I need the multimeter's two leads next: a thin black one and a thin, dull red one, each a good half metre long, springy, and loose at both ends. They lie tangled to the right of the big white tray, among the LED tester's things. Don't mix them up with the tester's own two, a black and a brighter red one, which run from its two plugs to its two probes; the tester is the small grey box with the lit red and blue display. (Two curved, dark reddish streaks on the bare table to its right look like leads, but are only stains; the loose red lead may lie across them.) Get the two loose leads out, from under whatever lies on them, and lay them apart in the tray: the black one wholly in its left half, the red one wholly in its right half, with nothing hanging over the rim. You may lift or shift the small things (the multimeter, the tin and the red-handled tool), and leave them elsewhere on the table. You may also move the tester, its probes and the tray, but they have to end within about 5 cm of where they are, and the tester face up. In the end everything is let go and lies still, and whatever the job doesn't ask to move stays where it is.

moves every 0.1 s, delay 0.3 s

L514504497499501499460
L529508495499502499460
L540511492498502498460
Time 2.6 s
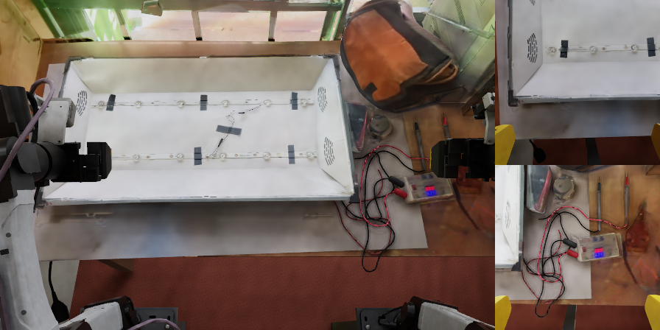C568 R599673320498590543600504497094 L423671320504590543600499494094

L527504494501500499465
L525502494502498499478
L530504494502499499494
L539507492501500499500
L526504495
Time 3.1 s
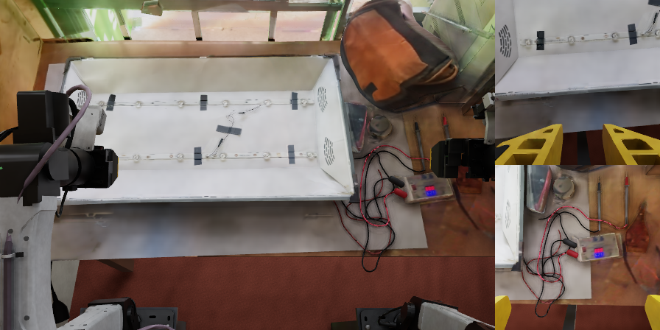C568 R599673320498590543600504496094 L434675318508592539599496489023

L525504495501497499500
L529505495501498499500
L537507493501500498500
L525505496
L525505496501497498500
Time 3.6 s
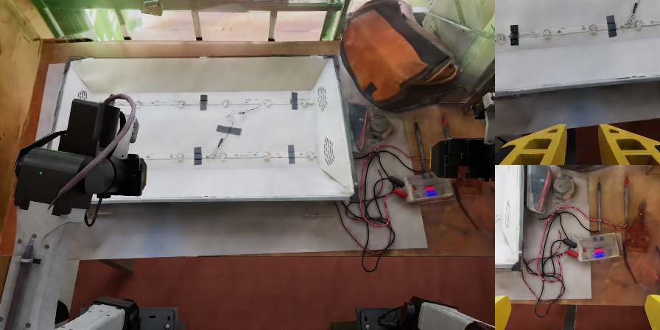C568 R599673320498590543600504496094 L446678316510593536599495487021

L530507495501498498500
L539510494500500498500
L526509497
L526510498499498499500
L531510497499498499500
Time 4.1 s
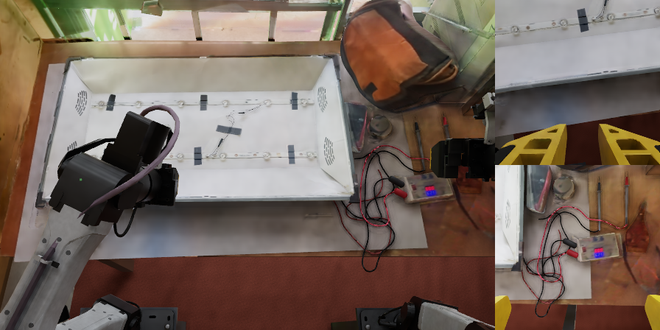C568 R599673320498590543600504496094 L462682312514593535598492483021

L540512495499500499500
L527509497
L527508497500498499500
L531508497500499498500
L540511495499501498500
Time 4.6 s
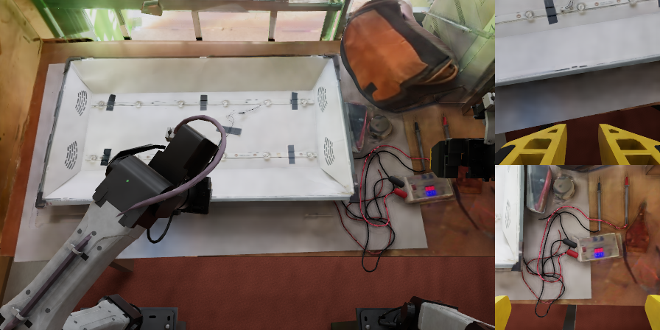C568 R599673320498590543600504496094 L476686310516594532598490480021

L529507497
L530505497501500498500
L535503498502500497500
L544505497501501496500
L532501499501500497500
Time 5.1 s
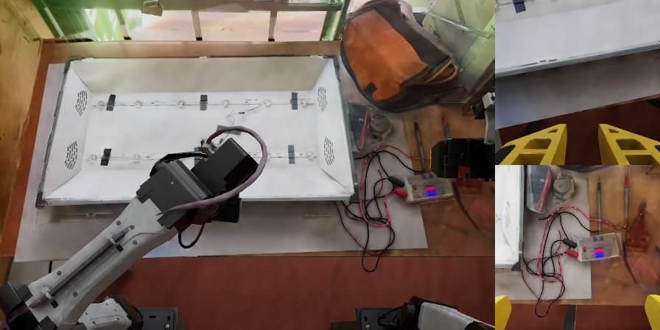C568 R599673320498590543600504496094 L487692307516595528597490479021

L532500499501500496500
L538499498502500495500
L546503496501502495500
L534502497501501497500
L534502498500501496500
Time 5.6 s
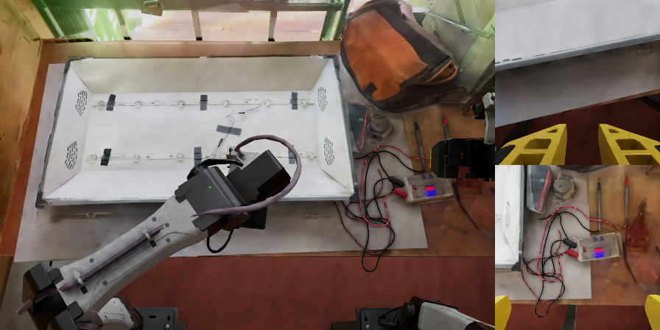C568 R599673320498590543600504496094 L500696305518595526597488477021

L539501498501501495500
L547504495500502495500
L535503495500502496500
L535504496499501496500
L540504496499502495500
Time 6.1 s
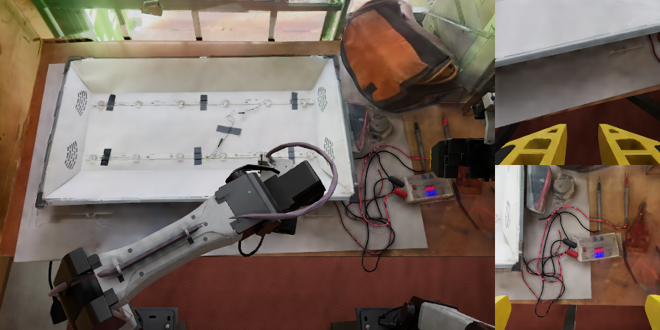C568 R599673320498590543600504496094 L514700303520595524596486475021

L548508494499503494500
L536507494498503496500
L535507494498502496500
L539507496499502495500
L546512494498503495500
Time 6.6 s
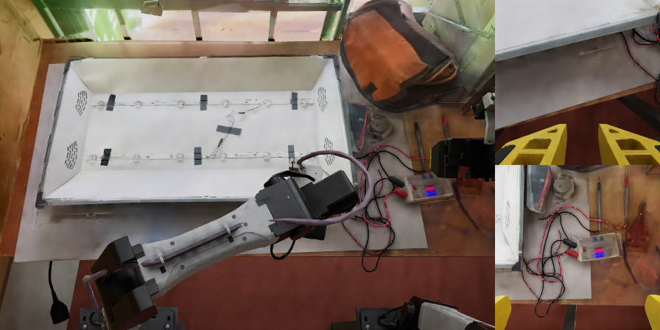C568 R599673320498590543600504496094 L527705301522595522595484473021

L535510494498503496500
L535510495498503495500
L539510496498503494500
L547513495498504494500
L534512493498503496500
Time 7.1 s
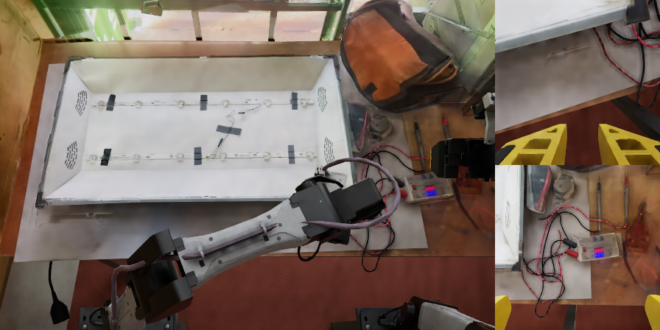C568 R599673320498590543600504496094 L538711300524595519594482471021

L534513493498503496500
L538512495498503495500
L543514496498504495500
L533514493498504497500
L524516493497503497500
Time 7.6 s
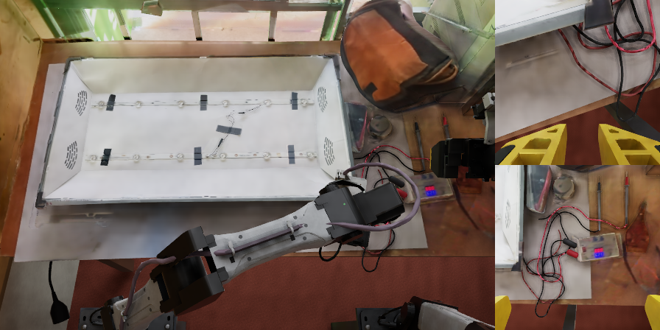C568 R599673320498590543600504496094 L551718300527595517593479469021

L518514494498503497500
L517513496498503497500
L516513497498503497500
L516511497499503497500
L515508497499503496500
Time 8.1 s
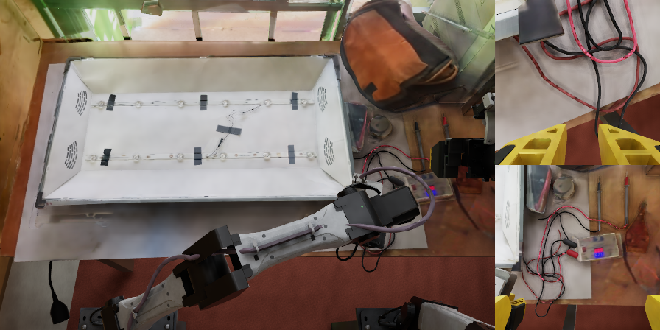C568 R599673320498590543600504496094 L560726300529595514592476467021

L514506498499503496500
L513506497499503497500
L511508497499503498500
L512508498500503498500
L511504498500503497500
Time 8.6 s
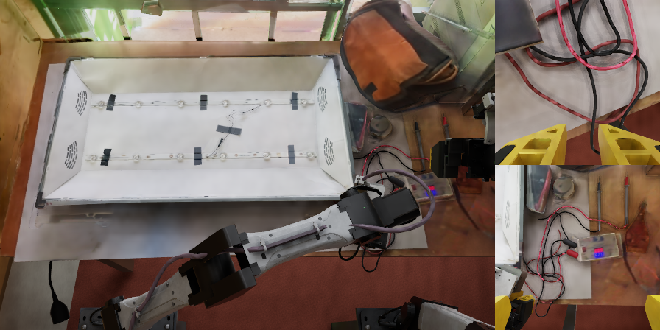C568 R599673320498590543600504496094 L563730300531594513591475467021

L511501498500503497500
L509499498500503497500
L508499497500503498500
L508499497500503498500
L508499498500503498500
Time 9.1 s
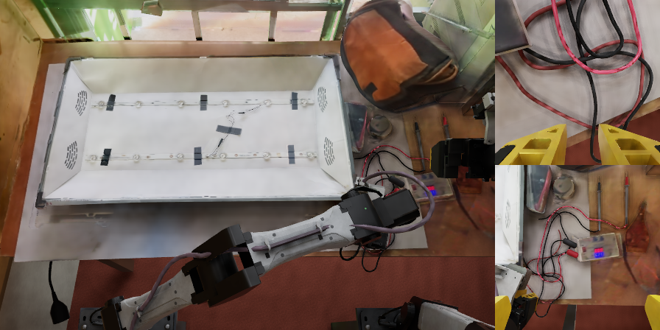C568 R599673320498590543600504496094 L564733300531594512591474467021

L507500497
L505500497
L503500498
L502499498
L502499499
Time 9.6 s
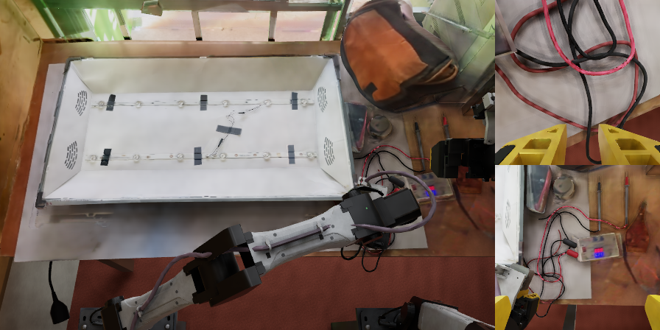C568 R599673320498590543600504496094 L565733300532594511590473466021

hold
hold
hold
hold
hold
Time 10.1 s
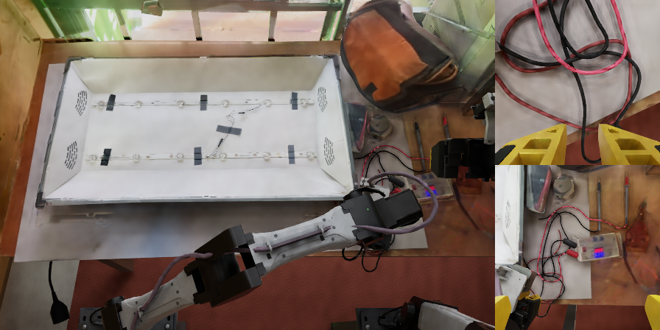C568 R599673320498590543600504496094 L566732299533594511589472465021

L502509500
L505515500
L506517500
L505516500
L505511501
L504505502
L503504502
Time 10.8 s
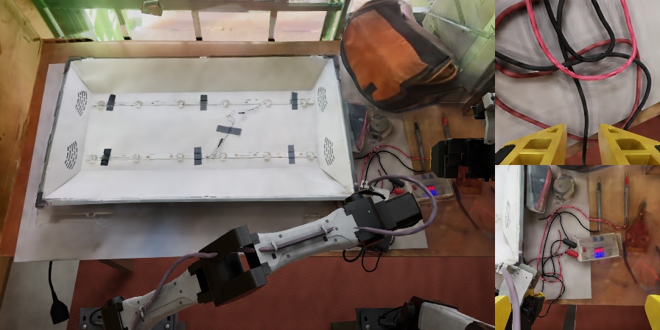C568 R599673320498590543600504496094 L567737299532594510590473464021

L503505501
L503505501
L501507501
L501508501
L501507501
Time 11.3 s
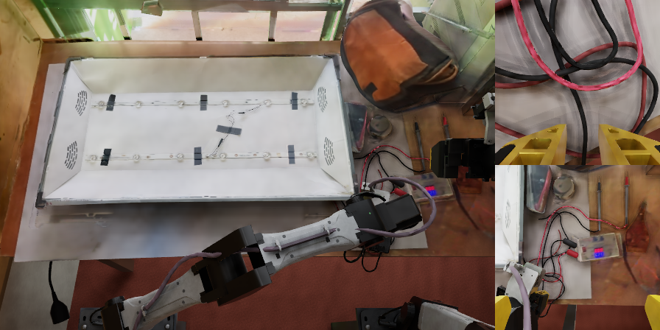C568 R599673320498590543600504496094 L569740300533594511589473464021

L500506501
L499505500
L499505500
L499505500
L499506500
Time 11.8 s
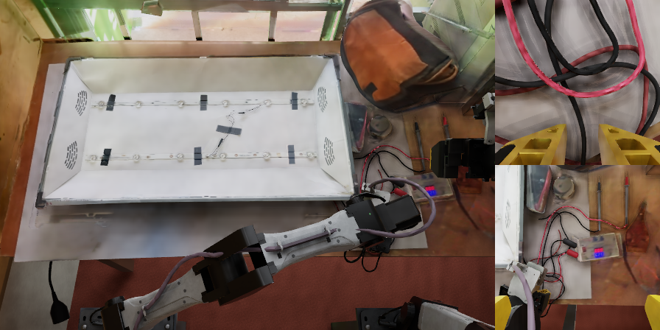C568 R599673320498590543600504496094 L569742300533594511589472464021

L498506500
L498505499
L498505499
L498505499
R500500500500500500460 L497505499499499501480
R500500500500500500460 L498505499499499501480
R500500500500500500460 L498504499
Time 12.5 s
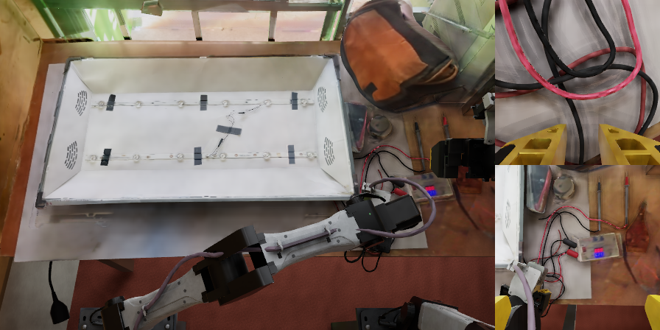C568 R599673320498590543600504496094 L570742300534593511589472464021

R500500500500500500467 L498503499
R500500500500500500479 L498503499
R500500500500500500494 L498503499
L497503499
L498503499
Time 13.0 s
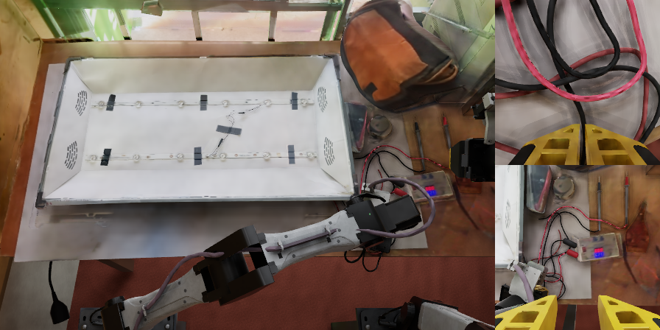C568 R599673320498590543600504496025 L570742300534593511589472465002

L497503499
L498503499
L497503499
L494495497499501504499
L491486495498501507499
L484480488497501509499
L482474484497501508499
R495513494497501500500 L481471483497501507499
R490526489494502500500 L482468485498500505499
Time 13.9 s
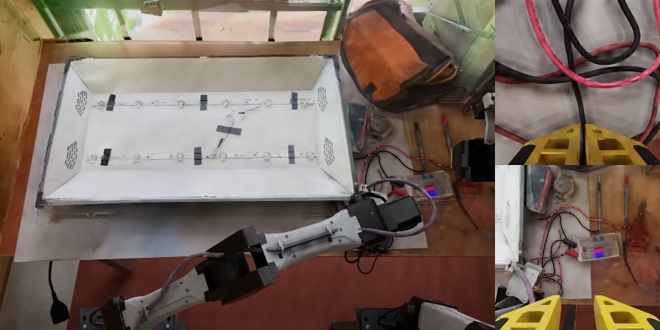C568 R599673320498590543600504496022 L566742298526596508591478466002

R487535484493504500500 L483465487499500503499
R491521488496504499500 L489465491
R492520487496505499500 L484461492500500499499
R491525487496505499500 L477457493500500498499
R488533483494505499500 L471452493500500499499
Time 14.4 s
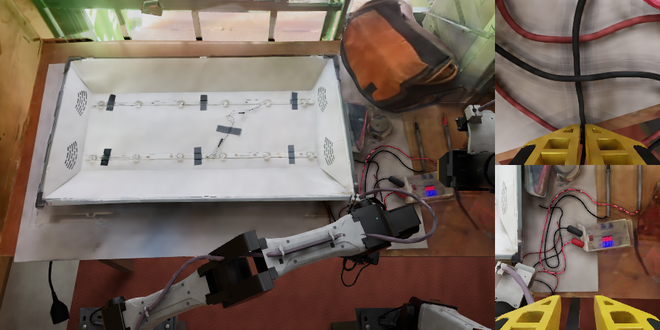C568 R596682316496593536600506495022 L556742291509600502594492466002

R492522488496504499500 L481454497501500496499
R492522488496505499500 L479456500501500496499
R491525488496505499500 L470458501
R488533484494505499500 L464456503501500498499
R493522489496504499500 L477458505502500495499
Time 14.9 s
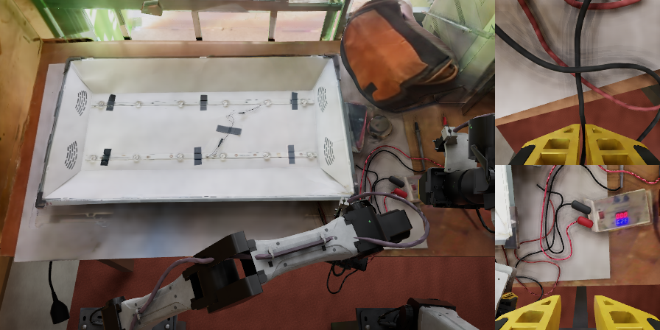C568 R592693311497596527599505492022 L548737288504600500594497466002

R493522489496505499500 L476458508502500495499
R491526488496505498500 L467461507501500497499
R488534484494505498500 L461459507
R492523488496505499500 L472462508501500496499
R493522489496505499500 L485468507502500495499
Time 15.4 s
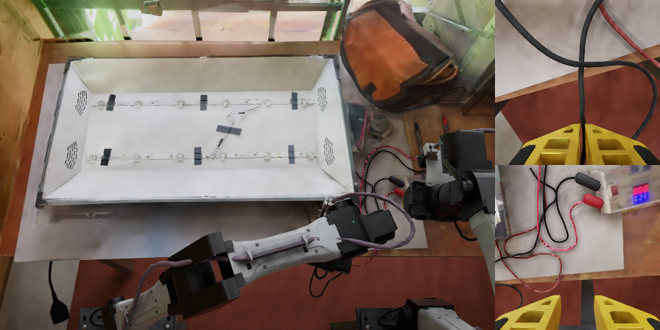C568 R587706305498598518599504487022 L536729286500600499594500465002

R491527489496505499500 L492477506502501496499
R489532486494504499500 L493481505501500497499
R493525489495504499500 L494480505501500496499
R496522494496504499500 L494480505501500496499
R498521497497504499500 L496481505502500496499
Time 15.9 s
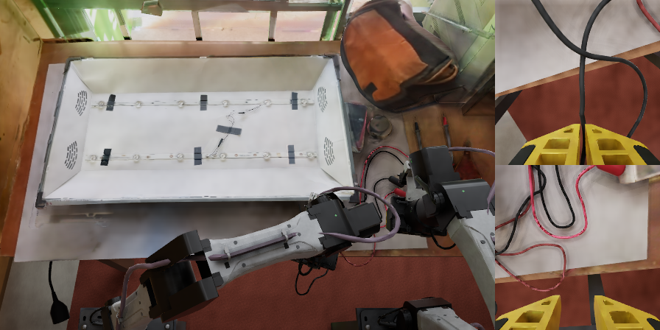C568 R582718299498600509598503483022 L529724287500600499594500466002

R499521497496503499500 L498486503502500497499
R499518497496502499500 L499493501
R499515498497501499500
R499513498498501499500
R498511498498501499500
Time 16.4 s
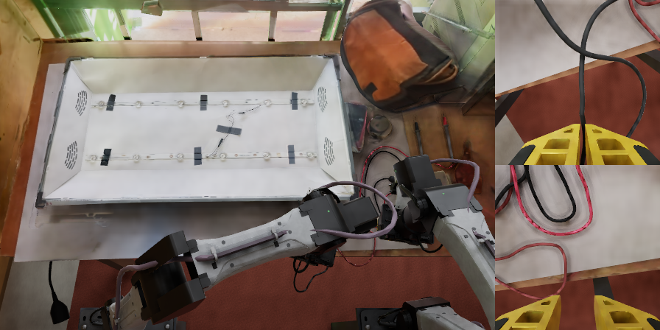C568 R581728296499600503598502478022 L528719288504600500594497465002

R498510498
R499510498498501500500
R499511498
R499508498
R499505498
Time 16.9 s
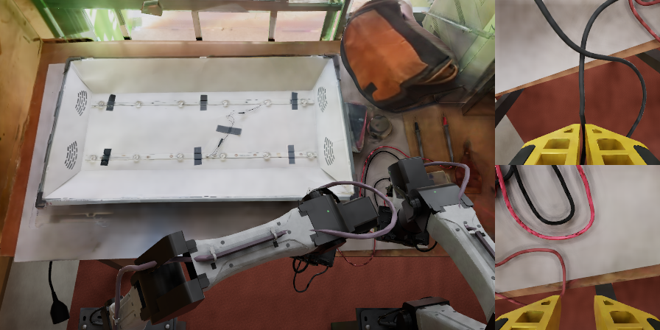C568 R580732296499600500597500477022 L528719288504600500594497465002

R499502499
R499502500
R499502500
R499502500
R499501499
hold
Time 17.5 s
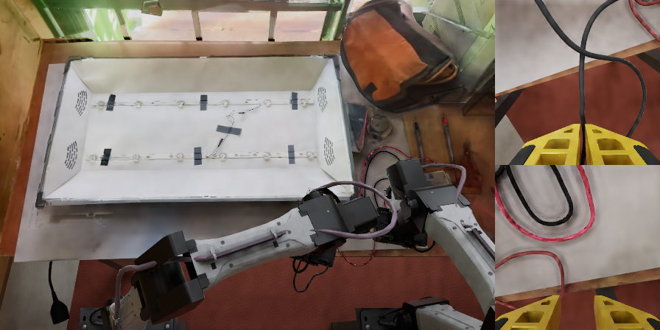C568 R580734296500600499597500476022 L528719288504600500594497465002

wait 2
R494509498
R490516496
R492516494
R494514494
R495513497
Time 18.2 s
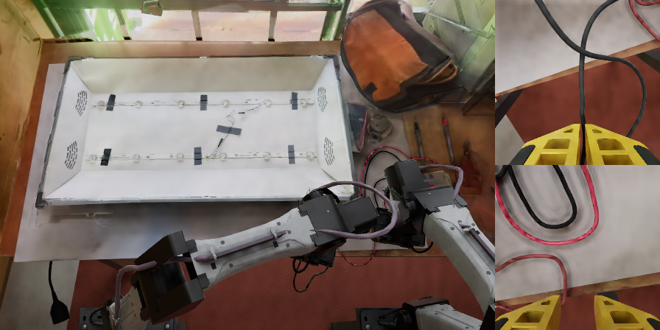C568 R580735296499600499597500476022 L528719288504600500594497465002

R496511497
R498510498
R499508499
R500507499
R500507499
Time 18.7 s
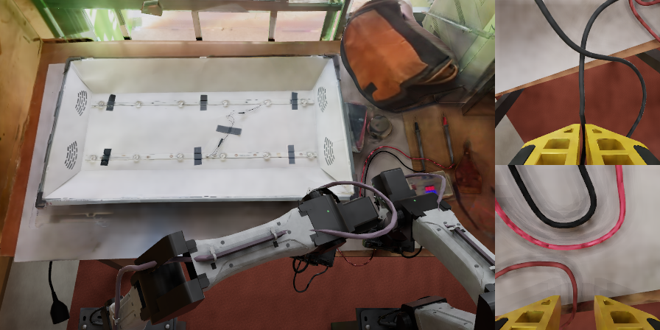C568 R577742294500600499597500477022 L528719288504600500594497465002

R500508500
R500508499
R500507499
R500507498
R500507498
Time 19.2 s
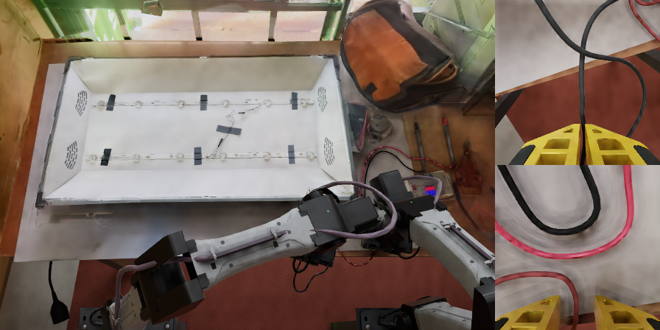C568 R577744294500600499597500476022 L528719288504600500594497465002

R500507498
R500507498
R500507498
R500507498
R501507497
R501507497498499499478 L485497500500497500499
R500507498498499499478 L470494500500494500499
R501507495497499499495 L470491501500493499499
R501505494497499499500 L472485504501492496499
R501505494497499499500 L470486503501491496499
R501505494497499499500 L474490502501492497499
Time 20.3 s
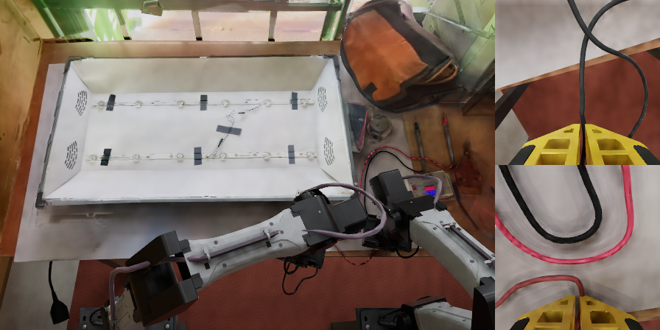C568 R576744295500600501597501476002 L521720287499600499595500468002

R501505494497499499499 L474489502501492497499
R501505494497499499499 L471489502501491497499
R501505494497499499499 L474490502501492498499
R501503494497499499499 L473486502501491497499
R500501495497499500499 L469484501501491498499
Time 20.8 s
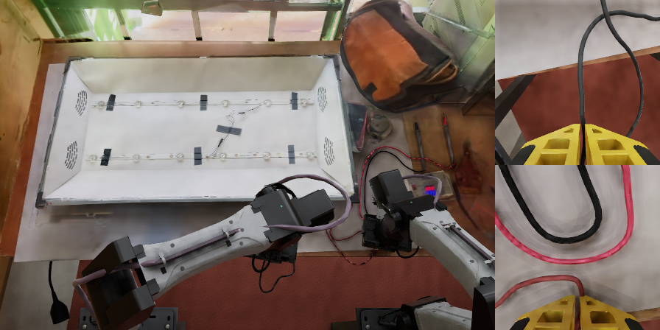C568 R576744295500600501597501476002 L507715288501600499598499478002

R500500496497499500499 L473486502501492499499
R500499496497499500499 L474482502502492497499
R500497497 L472480503504491495499
R500496499 L467477503505490494499
R500496499 L469472504507490493499
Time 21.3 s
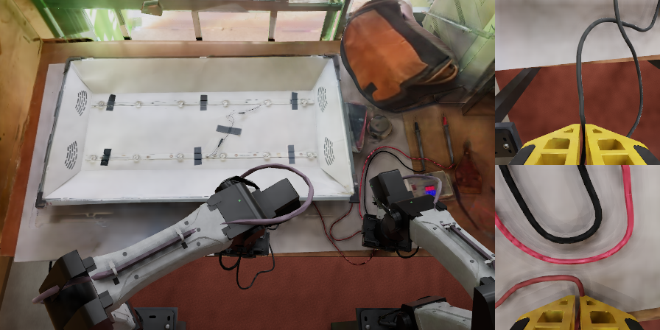C568 R576744295500600501597501476002 L495709289503600501599497490002

R500496500 L470471505507490494499
R500496500 L471470506507490495499
R500496500 L482480505505493496499
R500496500 L484477508506494495499
R500496500 L482472511507493494499
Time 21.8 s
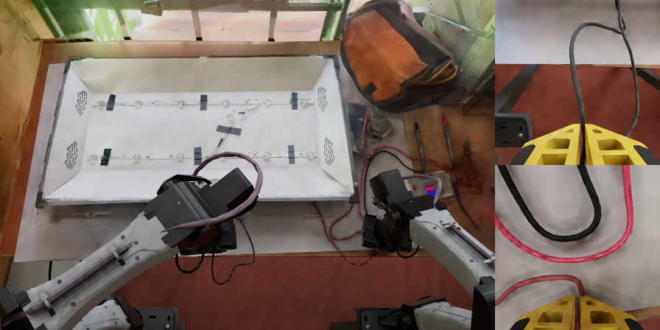C568 R577744295500600500597500476002 L483700290510599508599489502002

R500496500 L477464513509491492499
R500496500 L486470510508495493499
R500496500 L486473514508496494499
R500496500 L483474519507495495499
R499496502 L478470523508493494499
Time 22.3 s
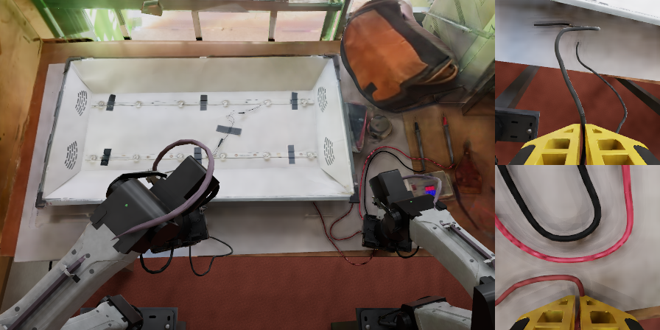C568 R577744295500600500597500476002 L471689292514597517597483516002

R499496504 L487475515507497495499
R499496505 L489478518506498496499
R499496505 L487479524506496497499
R499496506 L482477531507494498499
R499497505 L490484523504498499499
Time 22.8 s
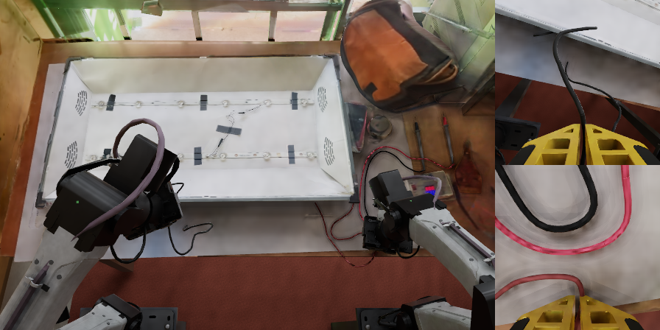C568 R577744294500600497597499476002 L462682298516595526594477526002

R500498504 L490487526504498499499
R500499502 L488487531505497498499
L485485538506495498499
L493487530505498498499
L493487531506498498499
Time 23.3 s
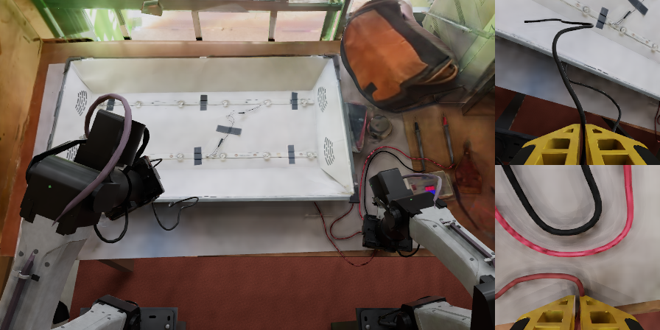C568 R576744294500600498597500477002 L454675308513593534590474535002

L490486536507496498499
L485484543508494498499
L491488532506497498499
L491488532506497499499
L489485535507496499499
